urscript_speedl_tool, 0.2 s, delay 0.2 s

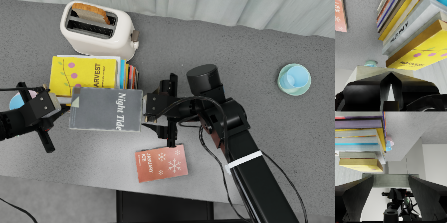R -39 659 66, -82 57 1, -4 -5 -100, 60. L -235 651 71, 64 69 33, -44 -1 90, 0. Camera 961, 2 99 10, 100 -2 0

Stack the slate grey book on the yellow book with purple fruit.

speedl(in_tool([-0.100, -0.155, 0.103, 0.01, -0.17, -0.06]), a=5) # right
rq_move(74) # right
speedl(in_tool([-0.024, 0.204, -0.065, -0.17, -0.03, -0.06]), a=5) # left
rq_move(255) # left
